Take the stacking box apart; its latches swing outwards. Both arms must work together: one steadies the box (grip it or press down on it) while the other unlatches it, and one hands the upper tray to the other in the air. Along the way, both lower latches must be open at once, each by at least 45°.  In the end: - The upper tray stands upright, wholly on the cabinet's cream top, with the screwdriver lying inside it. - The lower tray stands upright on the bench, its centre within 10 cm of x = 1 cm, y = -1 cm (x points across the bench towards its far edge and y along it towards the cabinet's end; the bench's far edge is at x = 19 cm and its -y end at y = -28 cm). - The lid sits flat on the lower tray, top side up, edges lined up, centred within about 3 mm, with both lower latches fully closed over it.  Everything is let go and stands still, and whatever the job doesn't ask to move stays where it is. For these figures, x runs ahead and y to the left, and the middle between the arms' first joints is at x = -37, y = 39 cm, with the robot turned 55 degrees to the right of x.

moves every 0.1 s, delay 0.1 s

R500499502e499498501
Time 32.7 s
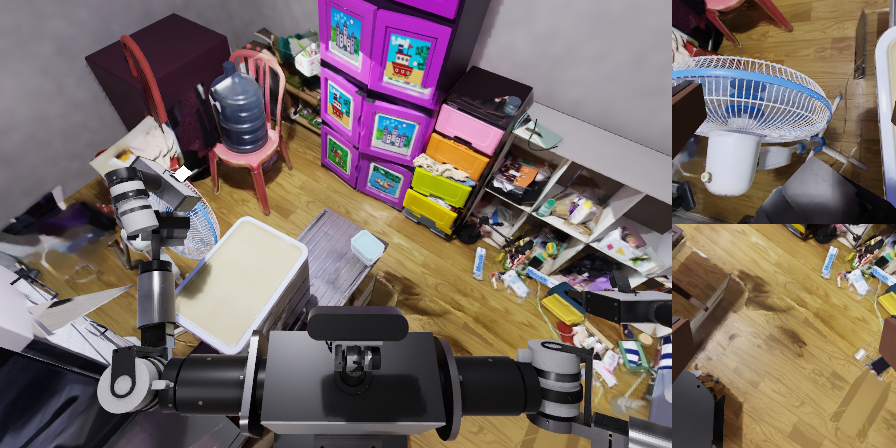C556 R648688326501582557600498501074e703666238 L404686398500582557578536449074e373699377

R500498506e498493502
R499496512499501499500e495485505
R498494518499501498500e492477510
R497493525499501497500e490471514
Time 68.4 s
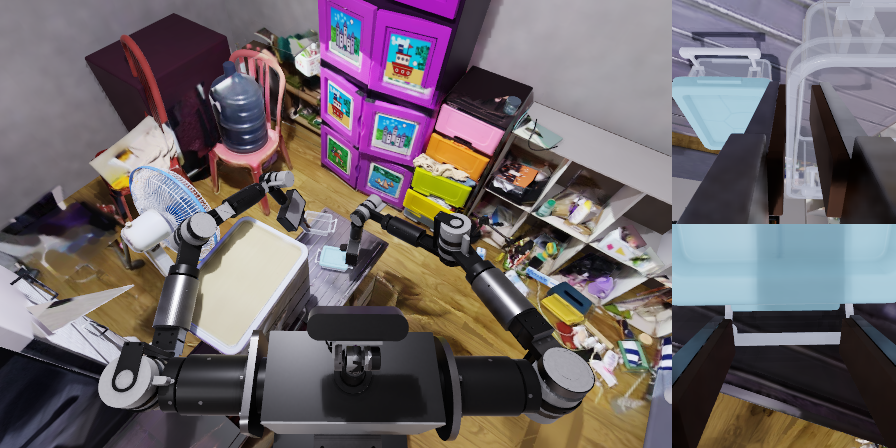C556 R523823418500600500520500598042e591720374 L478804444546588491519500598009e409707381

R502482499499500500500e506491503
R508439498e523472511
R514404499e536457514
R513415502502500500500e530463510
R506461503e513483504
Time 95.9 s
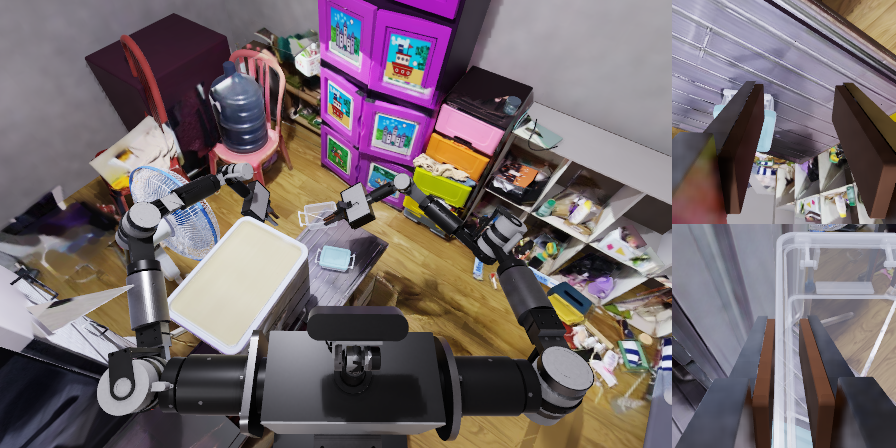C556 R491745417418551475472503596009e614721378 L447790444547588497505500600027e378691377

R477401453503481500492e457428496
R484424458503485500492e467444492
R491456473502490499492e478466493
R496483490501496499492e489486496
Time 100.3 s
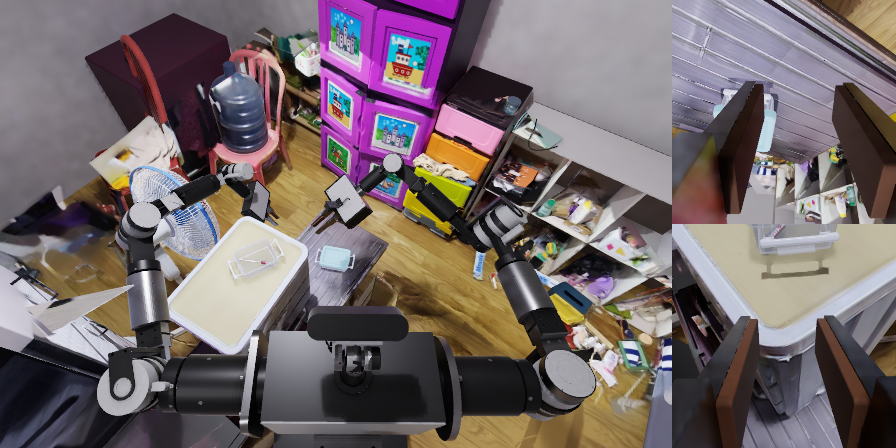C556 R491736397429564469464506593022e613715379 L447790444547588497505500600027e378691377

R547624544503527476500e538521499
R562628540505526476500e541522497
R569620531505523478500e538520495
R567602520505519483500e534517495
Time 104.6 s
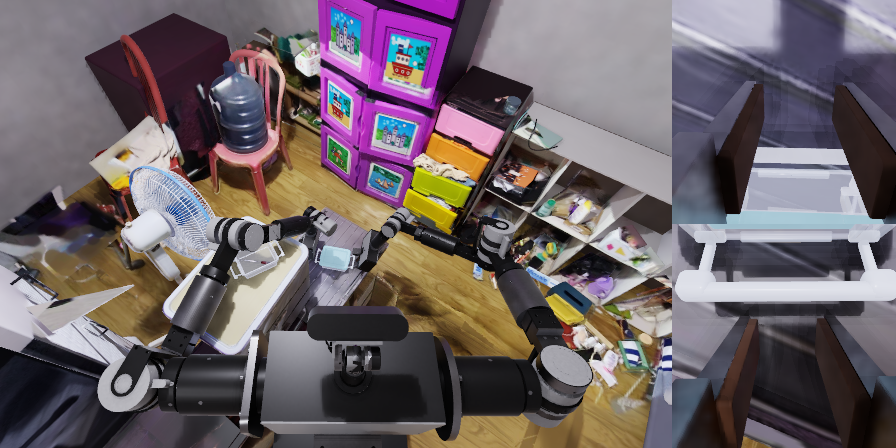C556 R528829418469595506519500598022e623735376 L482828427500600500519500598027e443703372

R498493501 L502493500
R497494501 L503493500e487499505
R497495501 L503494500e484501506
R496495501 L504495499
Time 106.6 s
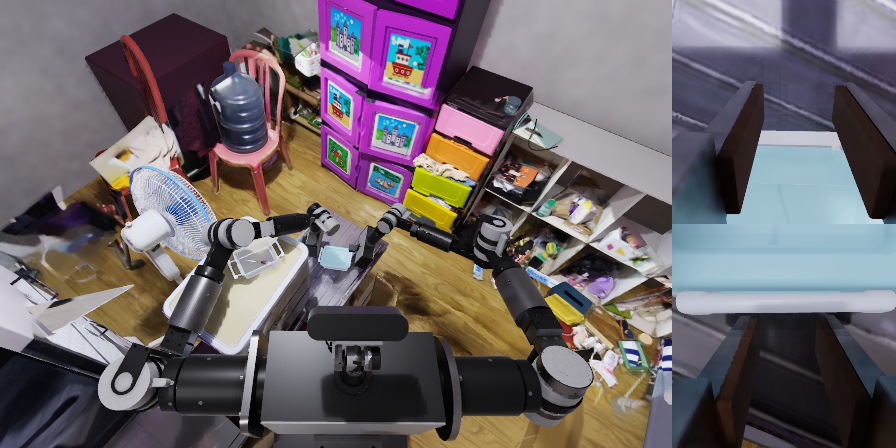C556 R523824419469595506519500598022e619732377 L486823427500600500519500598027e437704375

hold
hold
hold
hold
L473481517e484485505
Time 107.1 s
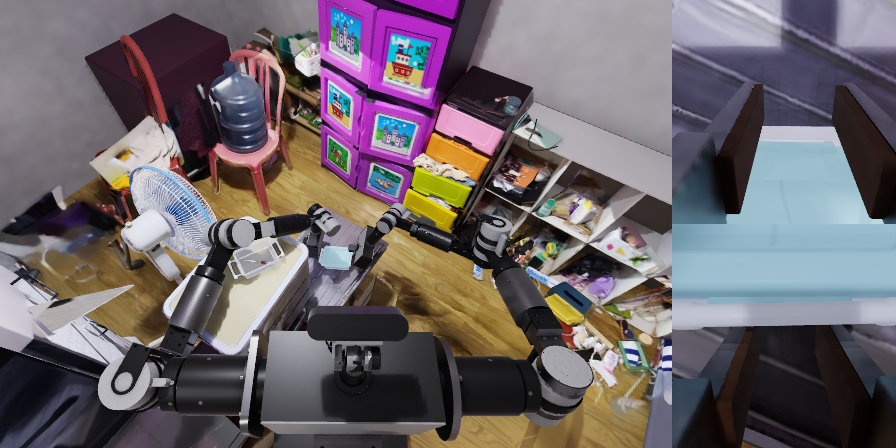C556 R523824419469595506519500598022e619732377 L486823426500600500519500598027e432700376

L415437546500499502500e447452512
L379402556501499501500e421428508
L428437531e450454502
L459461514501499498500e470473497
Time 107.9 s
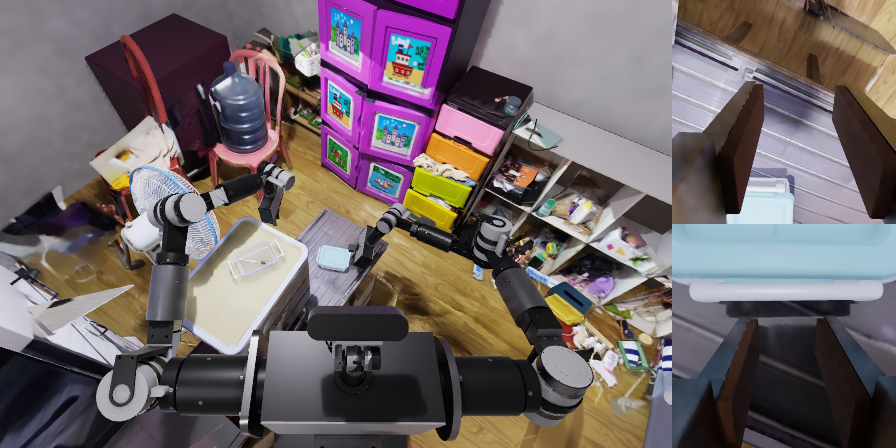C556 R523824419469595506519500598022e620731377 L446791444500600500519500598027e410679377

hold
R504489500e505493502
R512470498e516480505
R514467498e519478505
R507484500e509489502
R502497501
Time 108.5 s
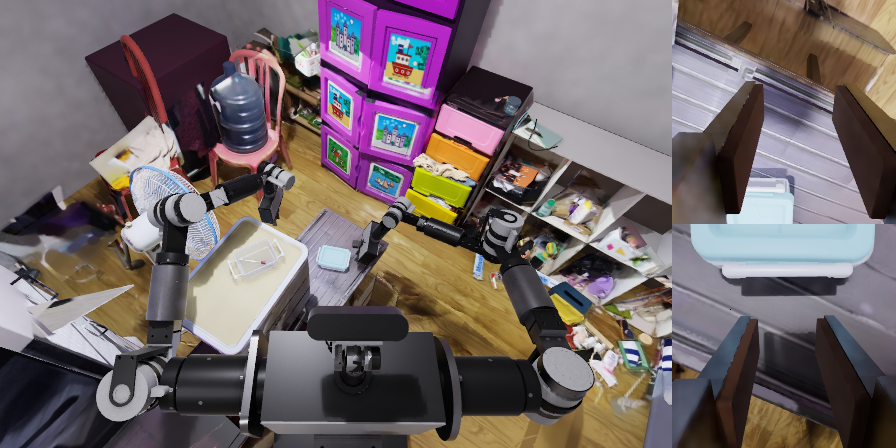C556 R527814418469595506519500598022e624726378 L446791444500600500519500598027e410679377

hold
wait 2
R499502500499500498500e494500500
R498509502499499495500e481499500
R495516503498499491500e466499499
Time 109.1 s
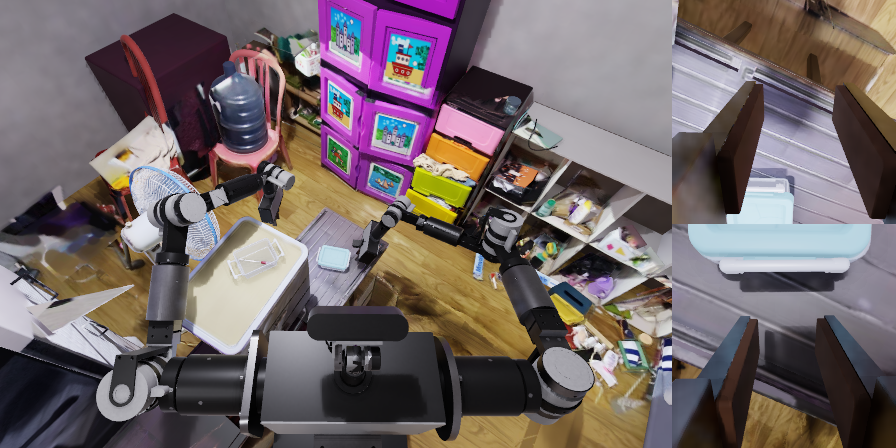C556 R527816419473596505519500598022e619726378 L446791444500600500519500598027e410679377

R494519502497500488500e453498497
R491517501498500487500e447497494
R492512500498500487500e447497491
R492507499498500489500e452497489
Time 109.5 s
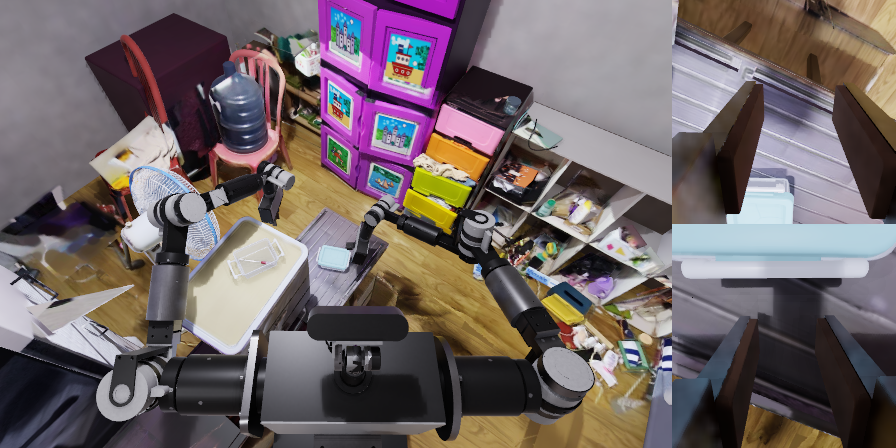C556 R525823419492600501519500598022e601725376 L446791444500600500519500598027e410679377

R493503498499500492500e462496490
R496500498500500495500e477497493
R498499499e491499497
hold
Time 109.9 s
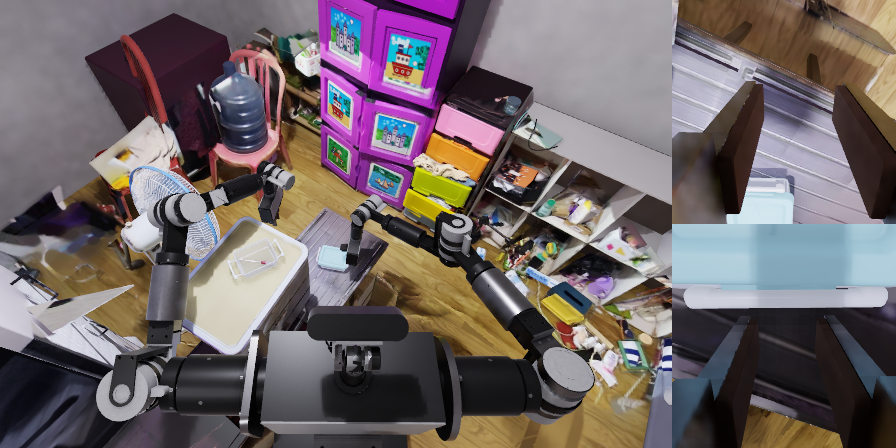C556 R523824419500600500519500598022e590724373 L446791444500600500519500598027e411680377

hold
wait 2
L511511496e512506500
L537537486499500501500e539519500
L563563473e566535496
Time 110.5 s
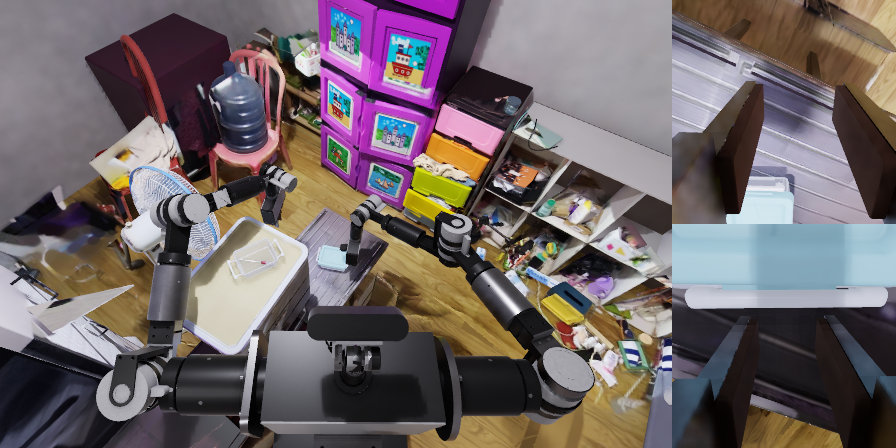C556 R523824419500600500519500598022e589724373 L453798442500600500519500598027e420684376

L577574463e578542488
L571566461e571540482
L548543471e546527485
L519517487e518510493
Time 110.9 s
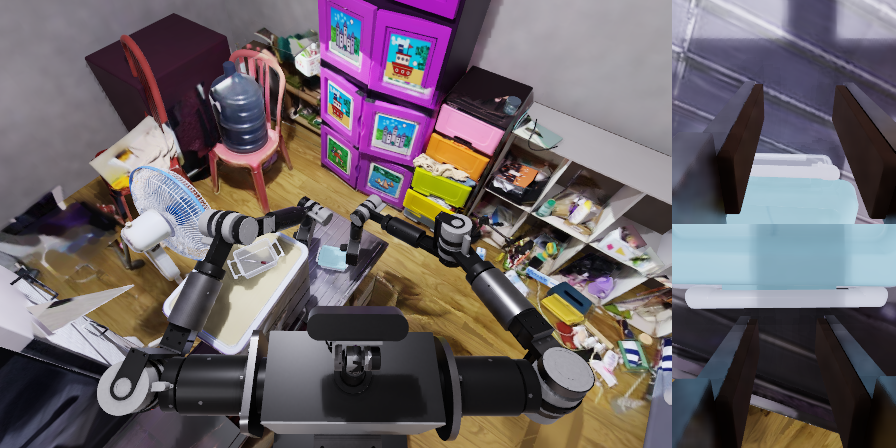C556 R523824419500600500519500598022e589724373 L481823428500600500519500598027e443696372

L503503498
L500500501
hold
hold
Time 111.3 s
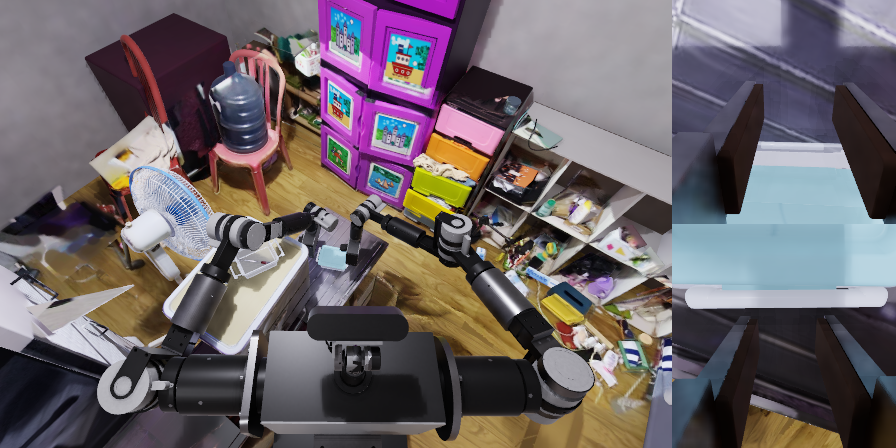C556 R523824419500600500519500598022e589724373 L482824428499600500519501598027e446699371

hold
L502500499
L503500499
R500500501 L503500499e490501504
R499500501 L503500499e487502506
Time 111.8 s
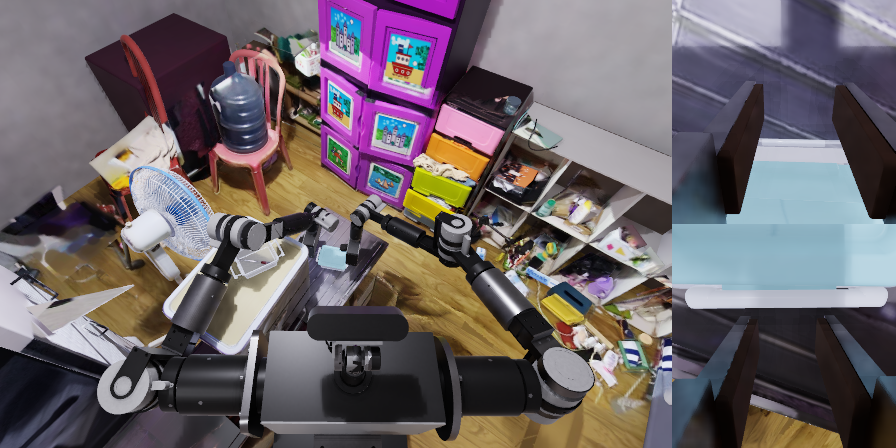C556 R523824419500600501519500598022e589724373 L482824427499600500519500598027e446699371

L503501499
L502501500
L502500500e490502504
L502500499e487502505
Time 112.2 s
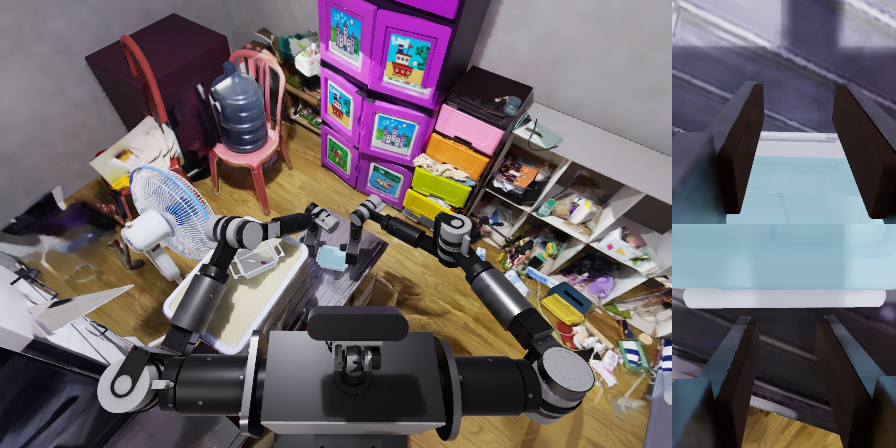C556 R523824419500600500519500598022e589724373 L483824427499600500519500598027e443701373

Re500507499 L502500499
Re500508499 L502499500
L503499500
R500500500 L503500499e491502503
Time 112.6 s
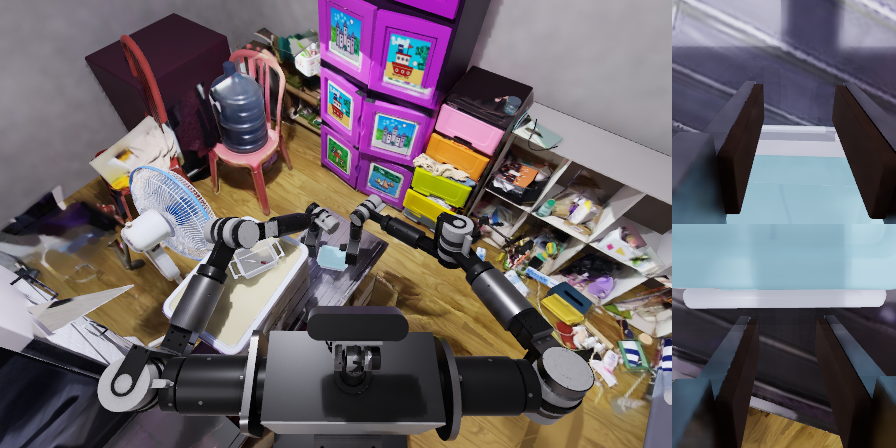C556 R523824419500600500519500598022e589725373 L484824427499600500519501598027e440702374

L502500499e489503504
L502500499
R499500500 L503500499
L502500500
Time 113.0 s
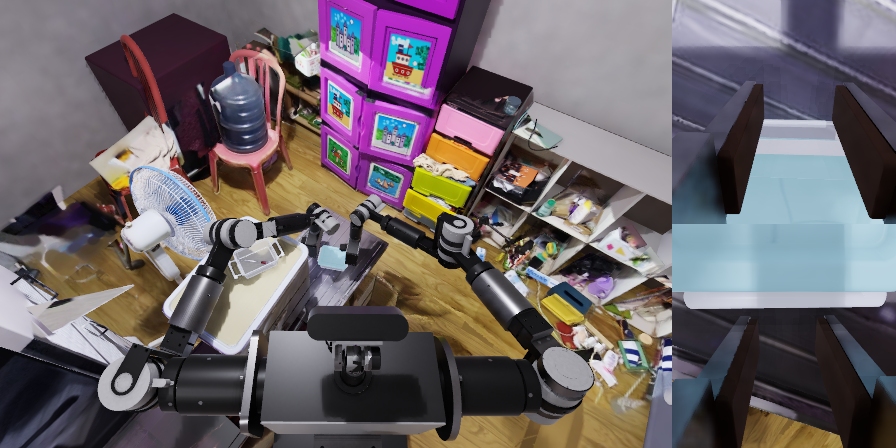C556 R523824419500600500519500598022e589725373 L485823427499600500519501598027e439703374

Le494500502
Le494500502
hold
hold
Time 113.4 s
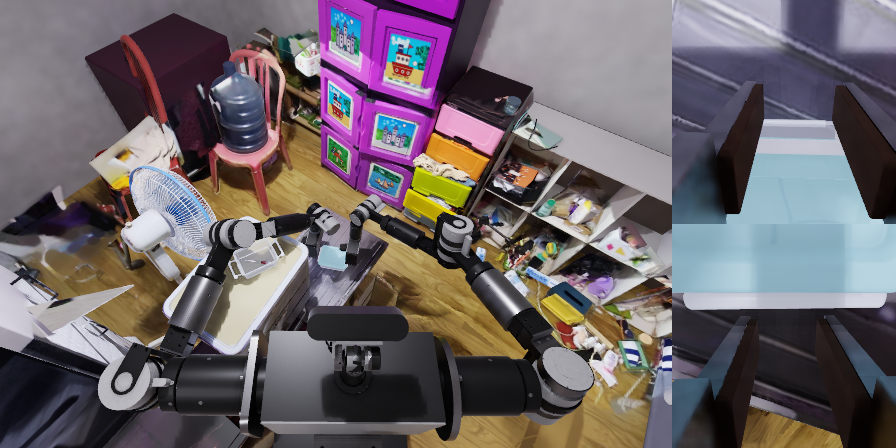C556 R523824419500600500519500598022e589725373 L485823427499600500519501598027e435702375

hold
L474481515e482482506
L418436544501499501500e445450512
L383401555501499500500e419428509
L407415537e432441500
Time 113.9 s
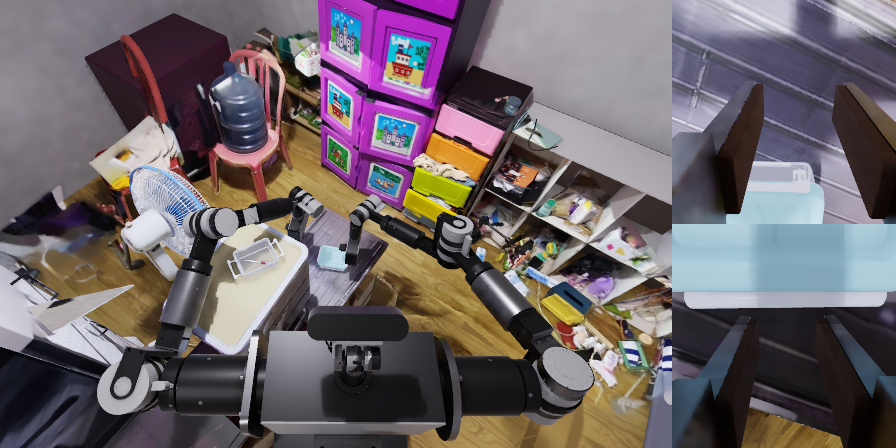C556 R523824419500600500519500598022e589725373 L456800441499600499519501598027e423691377

L460461515e470474497
L493492503
hold
hold
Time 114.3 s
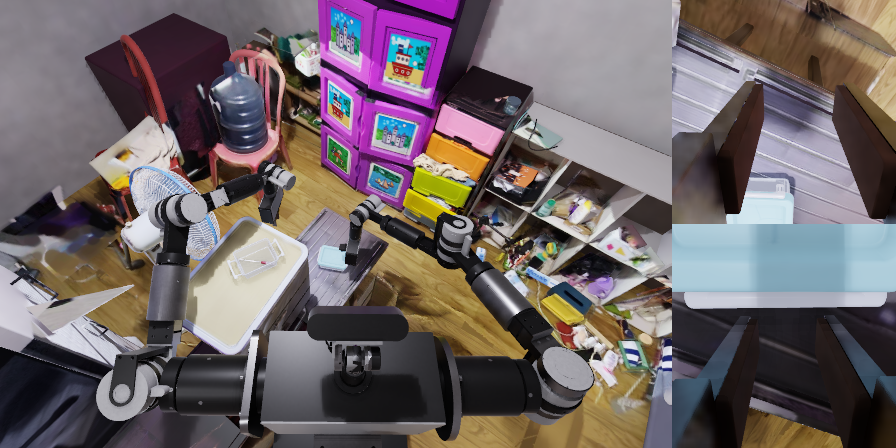C556 R522824419500600500519500598022e591725374 L446791444499600500519500598027e411680377

hold
R500499503500500502500e506499502
R501494508503499507500e525496509
R503488510505499512500e547492515
R508484505504499515500e560489515
R511481497502500516500e563487512
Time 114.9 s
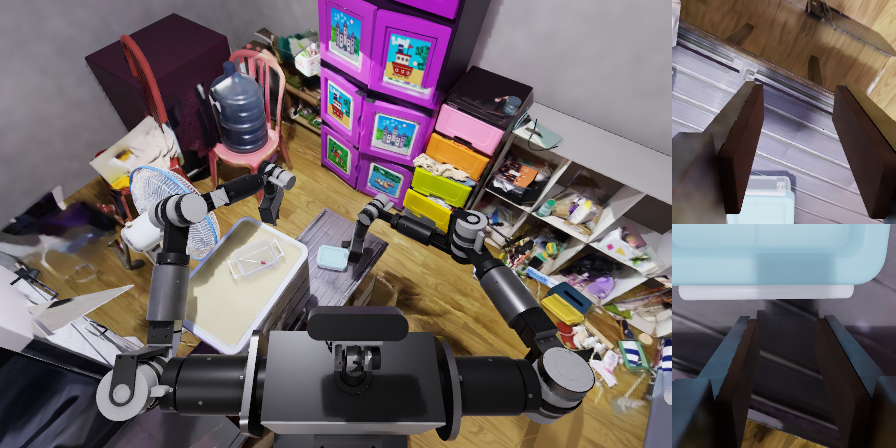C556 R522819421483598506518498598022e605723377 L446791444499600500519500598027e411680377

R513482490500501514500e556487507
R510489491500501508500e536491503
R505496497e514496501
hold
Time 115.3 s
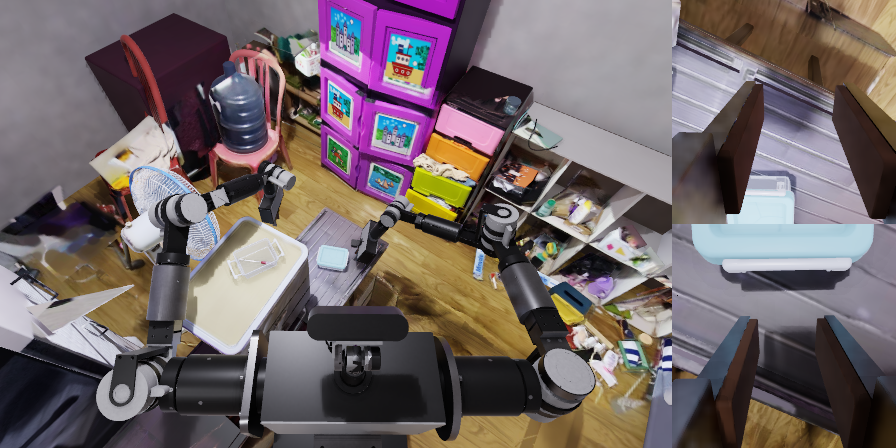C556 R526814418470595506519500598022e621719379 L446791444499600500519500598027e411680377

hold
hold
hold
hold
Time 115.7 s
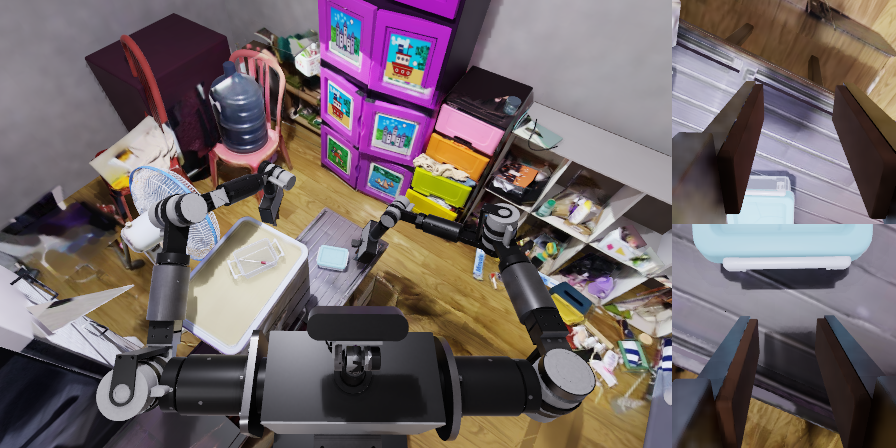C556 R526814418470595506519500598022e621719379 L446791444499600500519500598027e411680377

hold
hold
hold
hold
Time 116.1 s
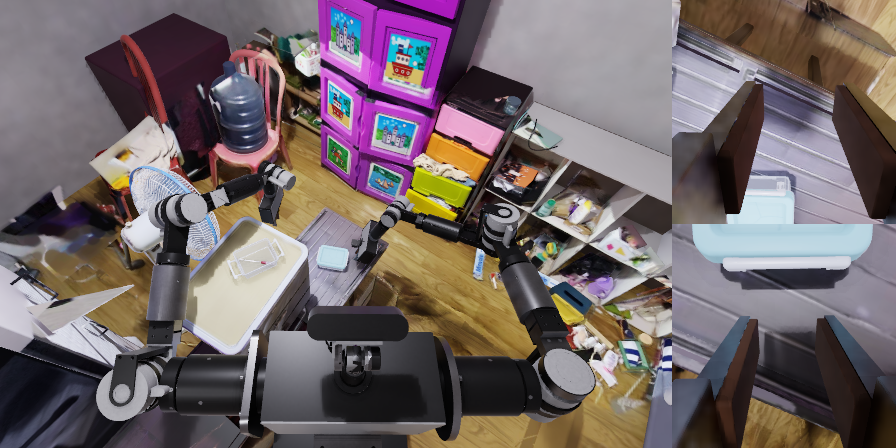C556 R526814418470595506519500598022e621719379 L446791444499600500519500598027e411680377

hold
hold
hold
hold
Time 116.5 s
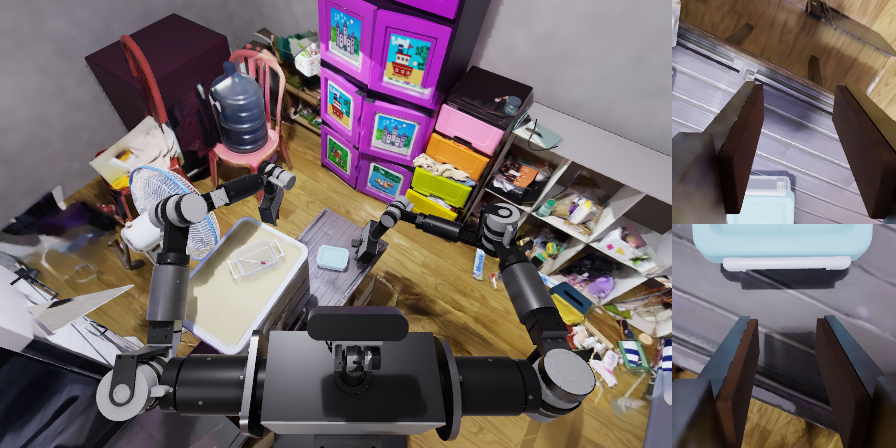C556 R526814418470595506519500598022e621719379 L446791444499600500519500598027e411680377

done
